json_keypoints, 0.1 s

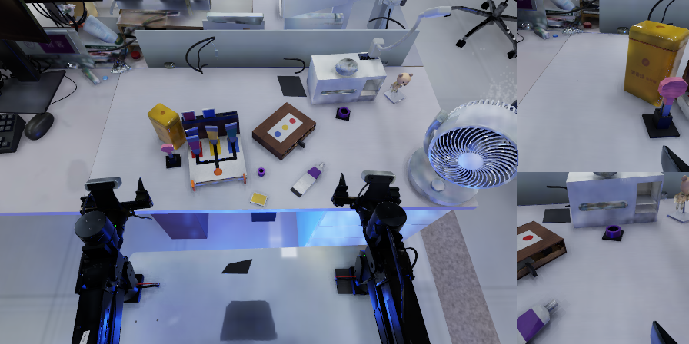R 240 -302 122, 97 -1 -23, -3 -100 -8, 88. L 241 320 119, 97 7 -23, 8 -100 1, 88. Camera -121 -16 832, 48 -2 -88, -3 -100 1
{"right": {"points": [123.0, -300.9, 150.4, 241.5, -248.8, 126.9, 237.9, -356.2, 118.0]}, "left": {"points": [124.5, 310.8, 146.5, 245.2, 265.8, 119.9, 236.9, 373.2, 118.9]}}

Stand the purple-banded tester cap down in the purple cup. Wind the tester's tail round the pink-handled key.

{"right": {"points": [124.6, -302.0, 151.4, 240.9, -264.9, 123.3, 240.8, -337.0, 120.2]}, "left": {"points": [124.5, 310.8, 146.5, 243.6, 285.8, 119.7, 238.4, 353.2, 119.1]}}
